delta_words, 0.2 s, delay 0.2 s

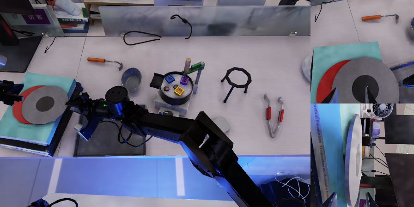R -273 609 351, -98 10 16, -10 -100 1, 31. L -388 487 346, 19 65 73, 97 0 -25, 29. Camera 722, 0 86 51, 100 0 0

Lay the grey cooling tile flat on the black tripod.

R left 24 down 4 away 1 tipaway 0 close 2 L right 0 tipaway 0 open 1
